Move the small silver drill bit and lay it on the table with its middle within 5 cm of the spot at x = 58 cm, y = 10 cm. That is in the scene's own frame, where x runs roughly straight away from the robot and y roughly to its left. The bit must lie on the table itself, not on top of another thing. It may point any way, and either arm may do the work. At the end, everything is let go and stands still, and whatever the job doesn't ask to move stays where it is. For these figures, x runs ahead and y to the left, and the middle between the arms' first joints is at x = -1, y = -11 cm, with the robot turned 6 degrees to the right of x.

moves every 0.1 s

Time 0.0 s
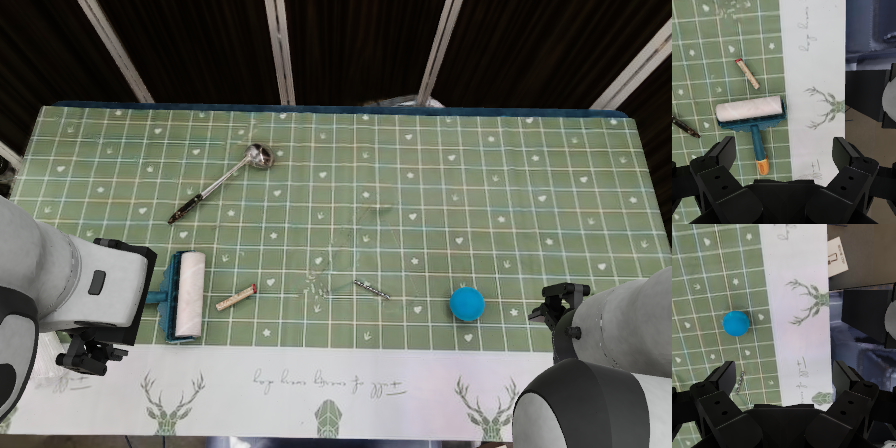C568 R564640263497600498492498400085e553556145 L436640274500600500492500400085e429556155

L510504503500501500460
L520508506500503500460
L539515512500504500462
L548519516500505500471
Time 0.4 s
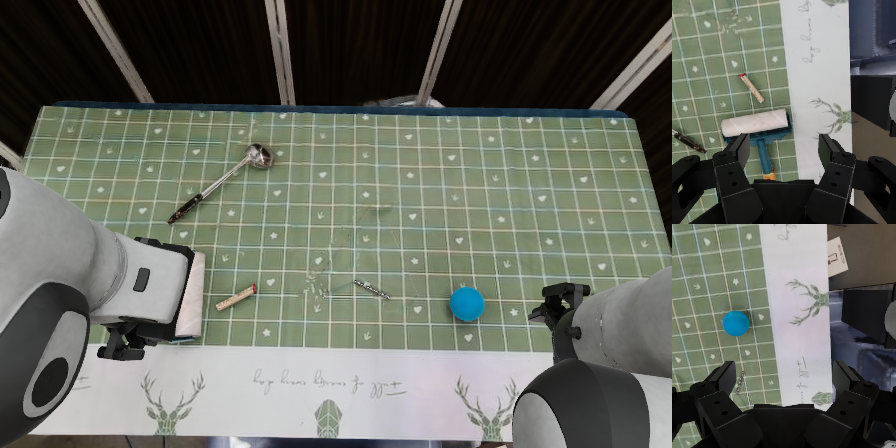C568 R564640263497600498492498400085e553556145 L447644277500600500487500401056e429554160

L555520519500506500481
L555520520500505500491
L555520519500505500500
L555521518500505500500
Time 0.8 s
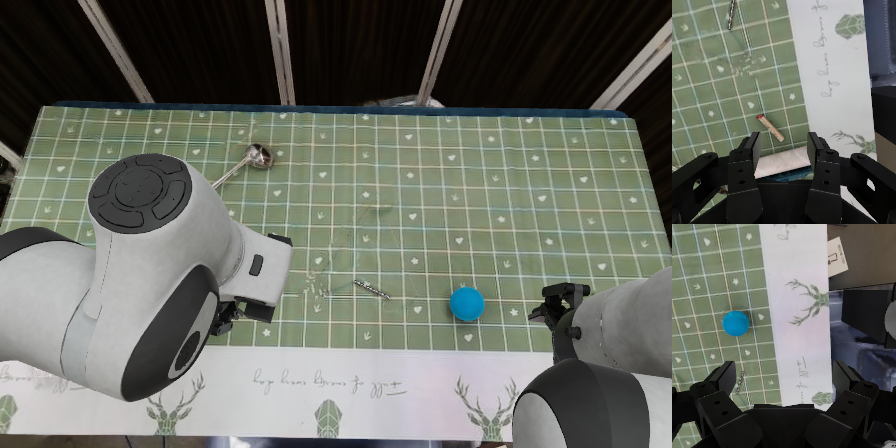C568 R564640263497600498492498400085e553556145 L471653285499600500478500402042e433549178

L555521519500505500500
L555521520500505500500
L555523519500506501500
L553526518500506501500
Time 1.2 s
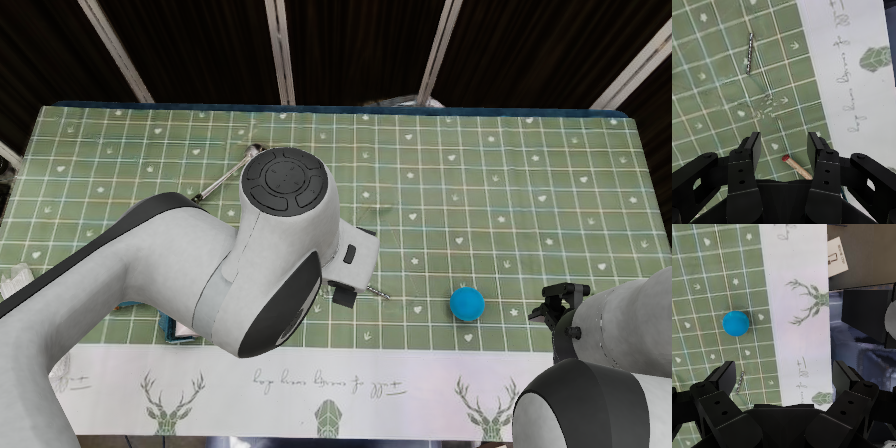C568 R564640263497600498492498400085e553556145 L494663293499600500469500405042e440549198

L550531517500505500500
L547535518500505500500
L541541516500505501500
L538545514500505501500
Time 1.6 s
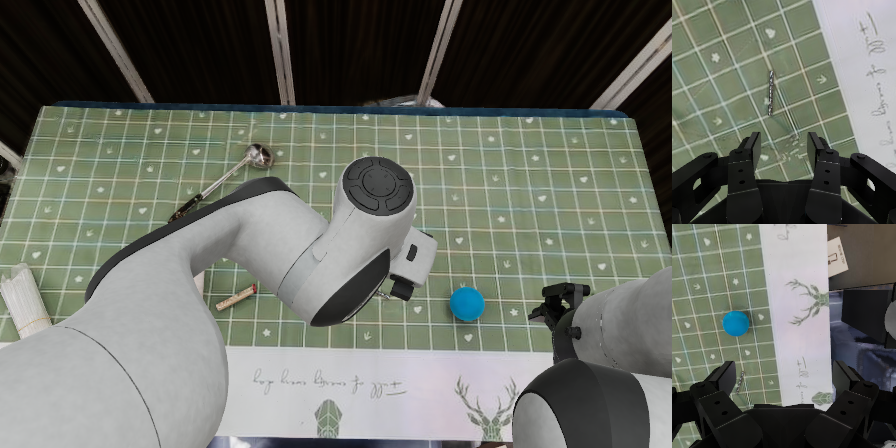C568 R564640263497600498492498400085e553556145 L513679299499600500462499408042e448555219

L526545510500504500500
L516542507500503500500
L505530504
L503521503
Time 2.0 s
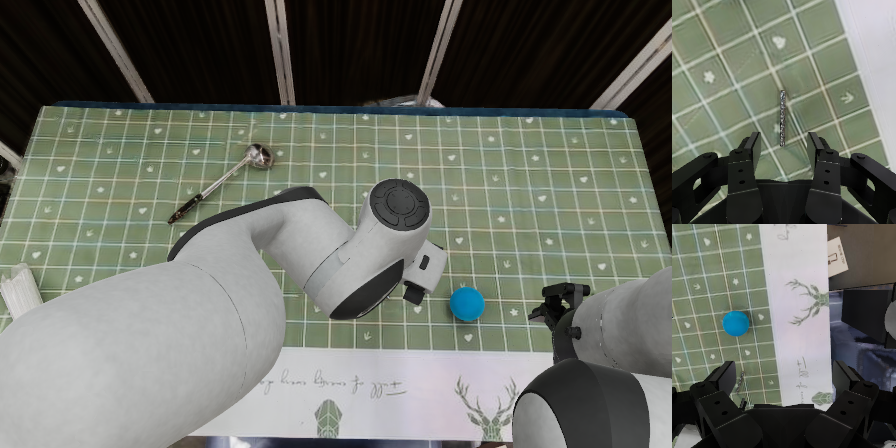C568 R564640263497600498492498400085e553556145 L519695301499600499458499409042e453563232

L502509502
L501502501
hold
hold
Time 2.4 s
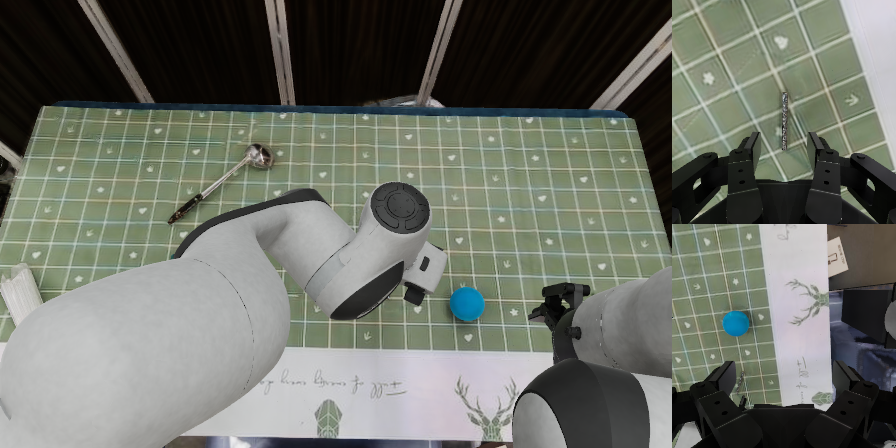C568 R564640263497600498492498400085e553556145 L519696301499600500458499409042e454564233

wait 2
L500509500
L501519500
L503527500
L503527501
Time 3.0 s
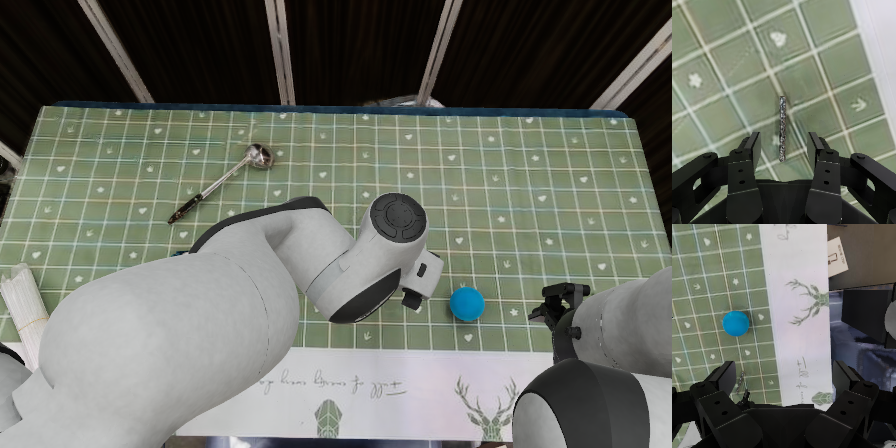C568 R564640263497600498492498400085e553556145 L520704301499600499458499409042e456567236

L502519501
L501515501
L501511501
L501509501
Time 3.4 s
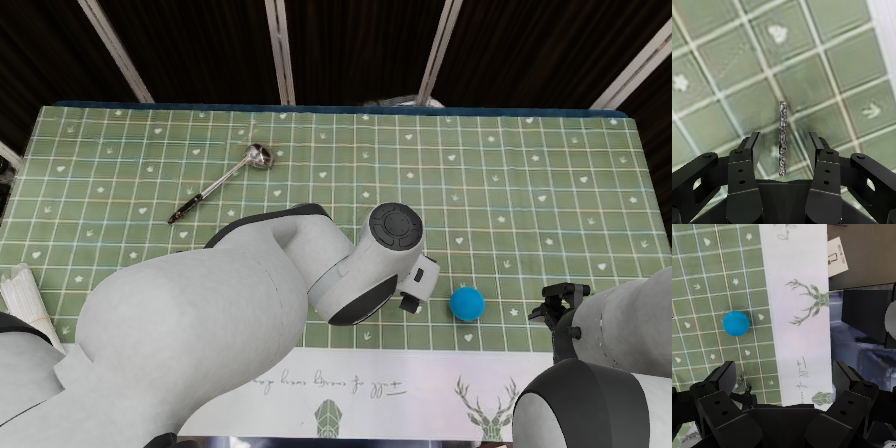C568 R564640263497600498492498400085e553556145 L520710301498600500458499409042e458570239

L501504501
L501502501
hold
hold
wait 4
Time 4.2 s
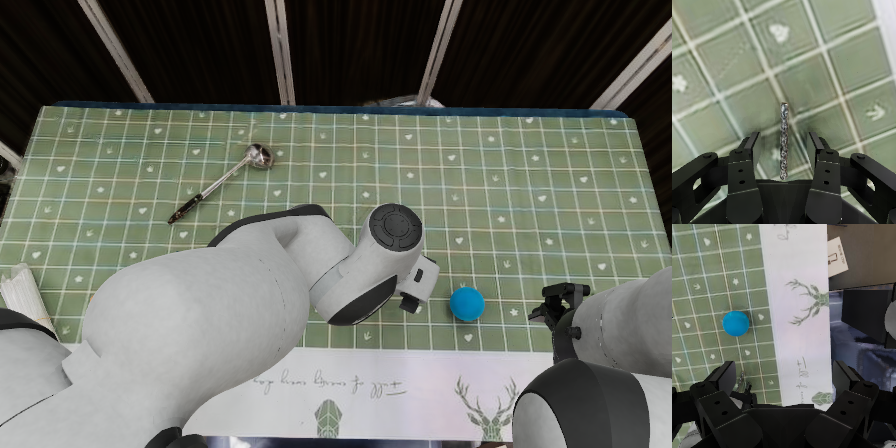C568 R564640263497600498492498400085e553556145 L520711301499600500458499409042e458571240

hold
L500500500500501500460
L500501500500501500460
L500501500500500500462
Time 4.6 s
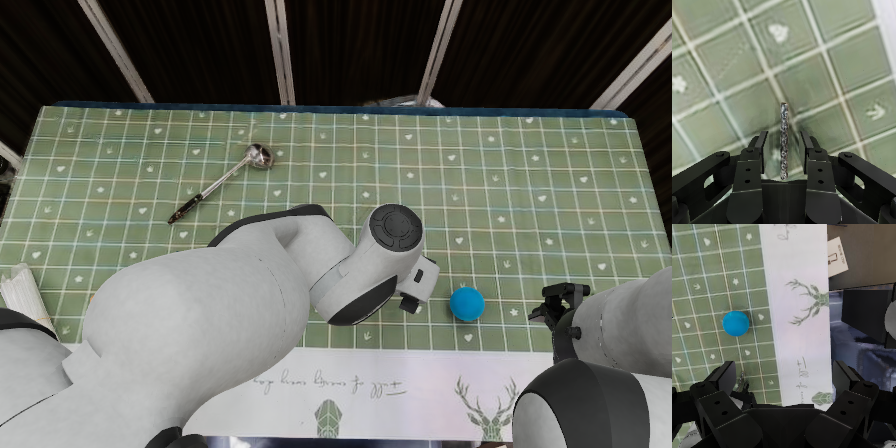C568 R564640263497600498492498400085e553556145 L520711301499600500458499409028e458571240

L501501500500500500472
L500500500500500500482
L500500500500500500491
L499500500500500500494
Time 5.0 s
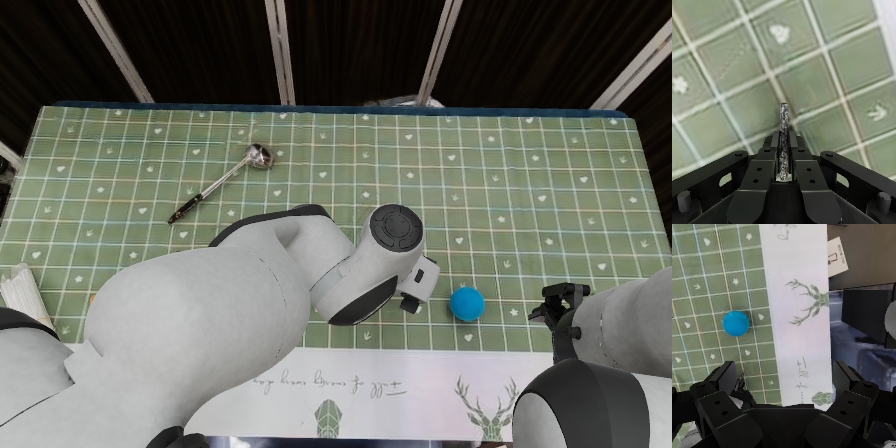C568 R564640263497600498492498400085e553556145 L520711301499600500458500409007e458570240

L499500500500500500494
L499493500500500500494
L500486499
L497472500
L494464500
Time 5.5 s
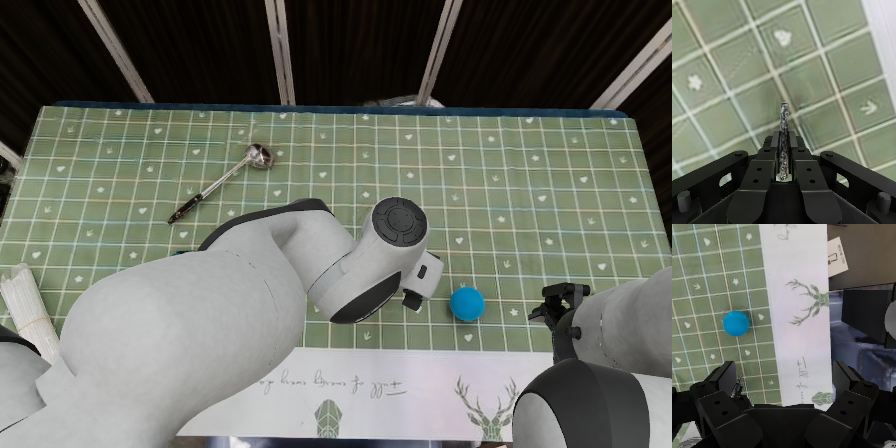C568 R564640263497600498492498400085e553556145 L520703302498600501458500409007e457567237

L489467502
L489474501
L494489499
L498496498
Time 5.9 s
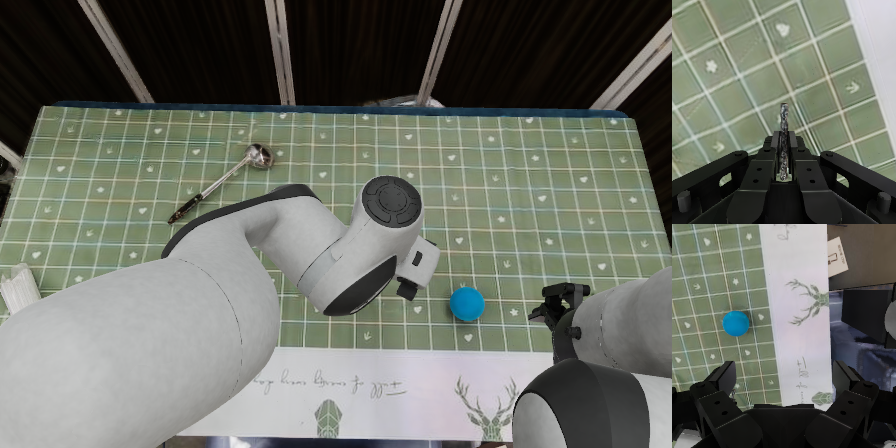C568 R564640263497600498492498400085e553556145 L516695303498600501458500409007e453563232

L500501497
hold
hold
hold
L490496504
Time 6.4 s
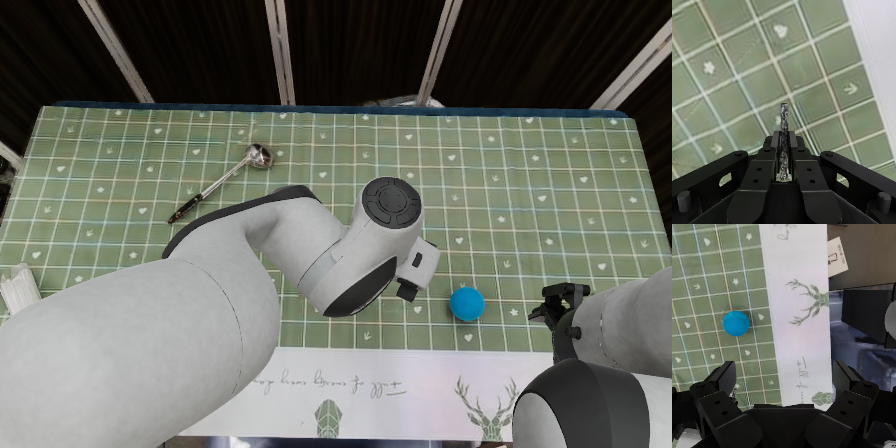C568 R564640263497600498492498400085e553556145 L516695303499600500458500409007e452562231

L479492509
L461487516
L451486519
L444490522
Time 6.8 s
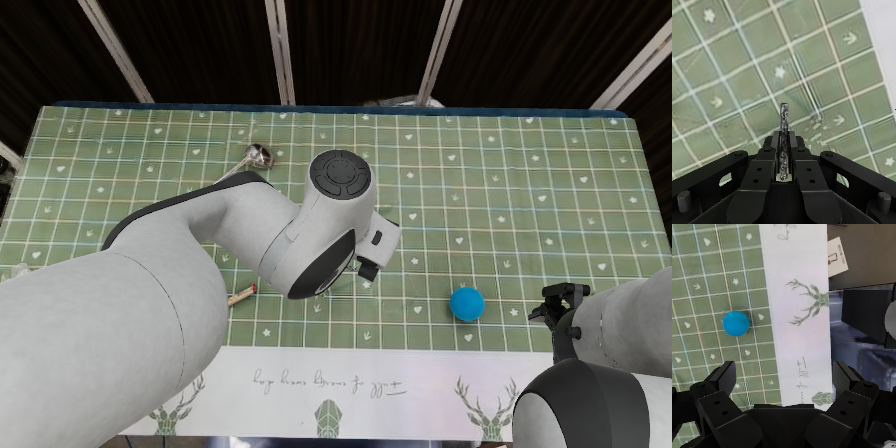C568 R564640263497600498492498400085e553556145 L502690309499600500458500409007e447560229

L443495523
L443499524
L444499524
L444499524
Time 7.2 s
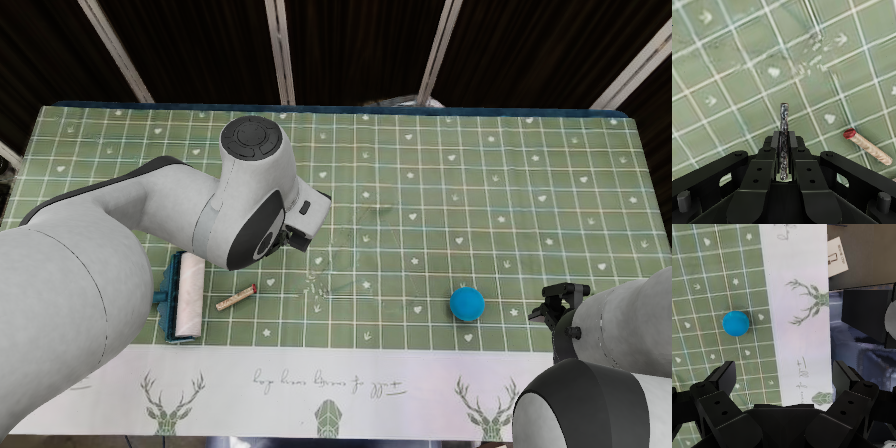C568 R564640263497600498492498400085e553556145 L474689320499600500458500409007e440559230

L444499525
L445503525
L447506524
L457517520
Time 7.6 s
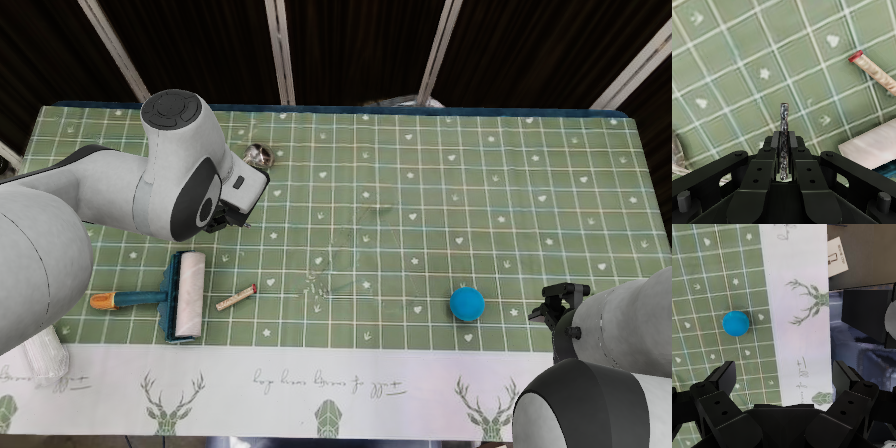C568 R564640263497600498492498400085e553556145 L450691330499600500458500409007e434561234

L465525517
L479534512
L487534508
L495527504
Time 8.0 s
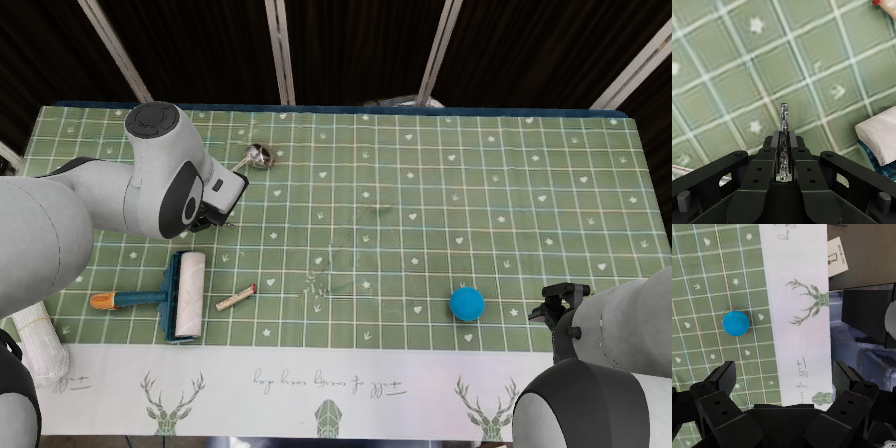C568 R564640263497600498492498400085e553556145 L441705334499600500458500409007e431567243

L498522503
L498515502
L499511502
L500504501
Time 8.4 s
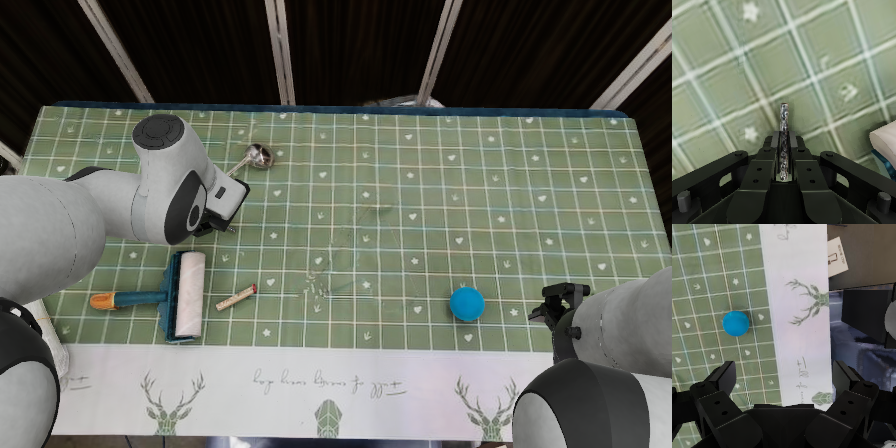C568 R564640263497600498492498400085e553556145 L440711334499600500458500409007e430571247

hold
hold
hold
hold
hold
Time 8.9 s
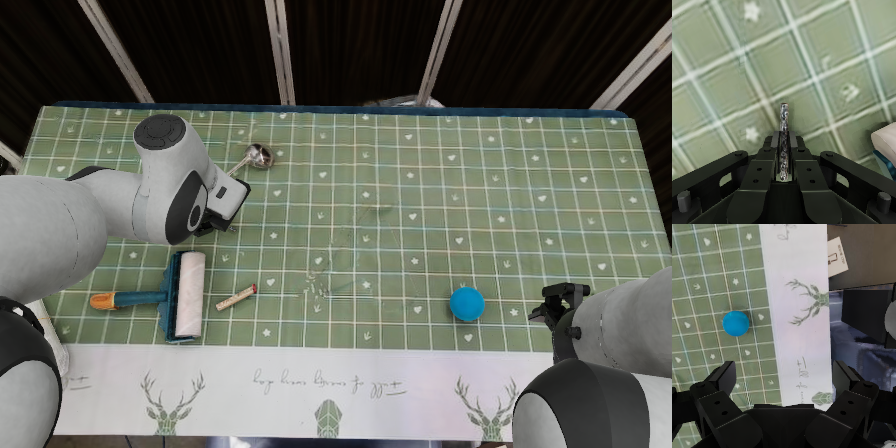C568 R564640263497600498492498400085e553556145 L441711334499600500458500409007e431571247

hold
hold
hold
L500500500500500500536
L500501500500500500536
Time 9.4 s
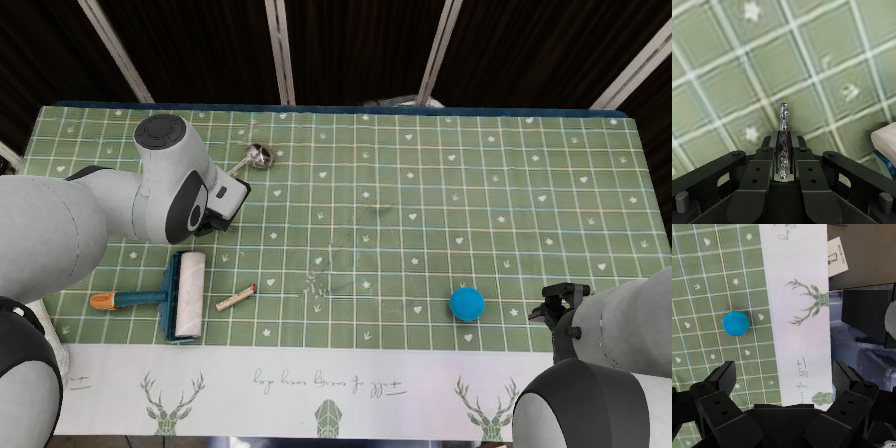C568 R564640263497600498492498400085e553556145 L440711334499600500458500409014e431571247

L500495500500500500533
L500488500500500500524
L500475499500500500515
L501466498500500500505
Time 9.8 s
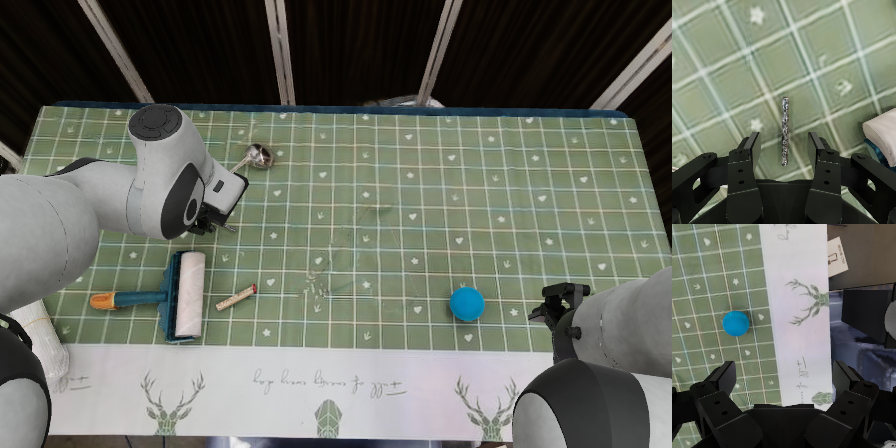C568 R564640263497600498492498400085e553556145 L440704335498600501458500409043e431567243

L501458498
L500454498
L500462498
L501472499
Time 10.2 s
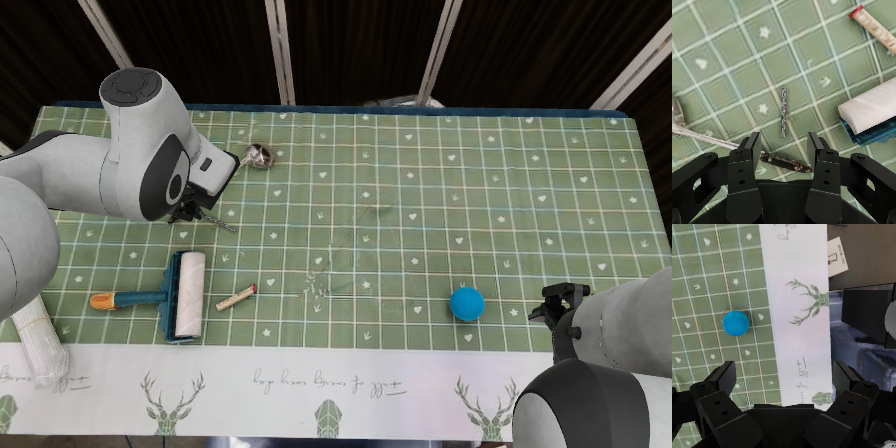C568 R564640263497600498492498400085e553556145 L440687335498600501458500409042e431561234

L502490500
hold
L500502499
hold
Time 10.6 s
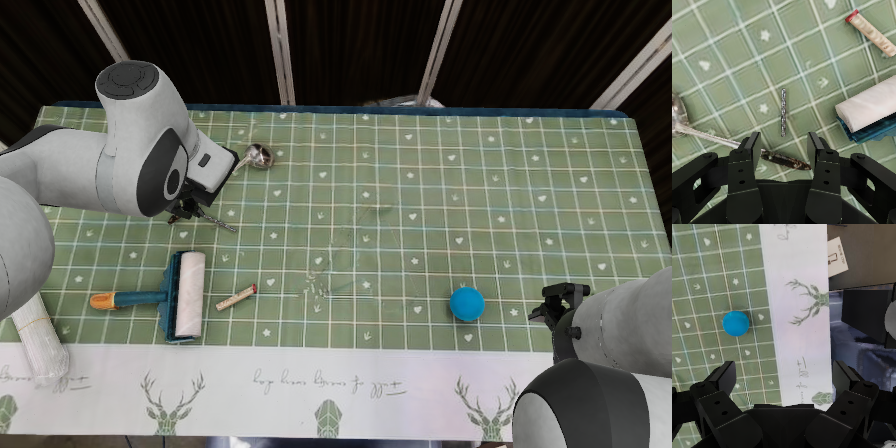C568 R564640263497600498492498400085e553556145 L440684334498600500458499409042e431560233

hold
hold
hold
hold
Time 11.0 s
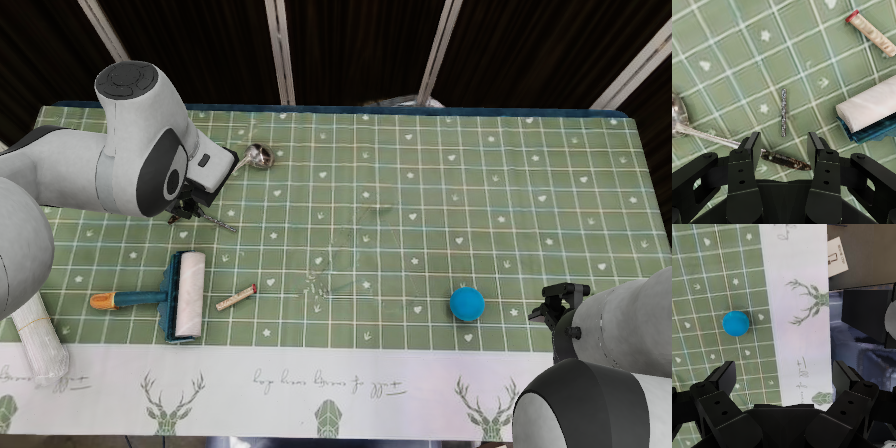C568 R564640263497600498492498400085e553556145 L440684334498600500458500409042e431560233

hold
hold
hold
hold
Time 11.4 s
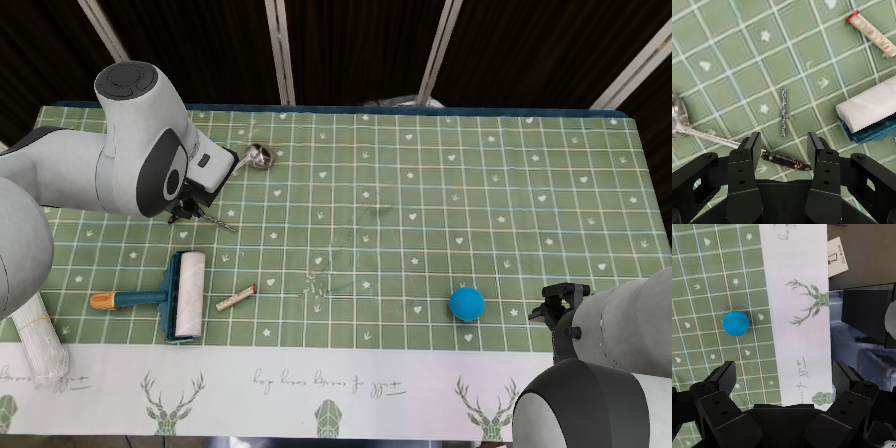C568 R564640263497600498492498400085e553556145 L440684334498600500458500409042e431560233

hold
hold
hold
hold
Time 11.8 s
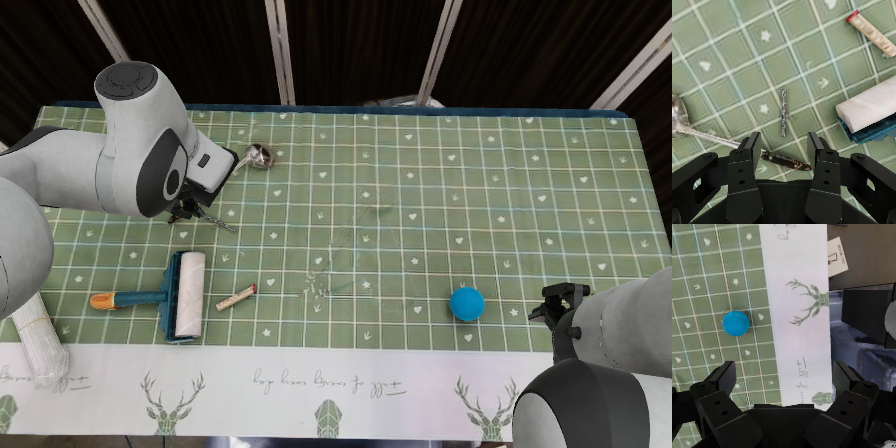C568 R564640263497600498492498400085e553556145 L440684334498600500458500409042e431560233

done
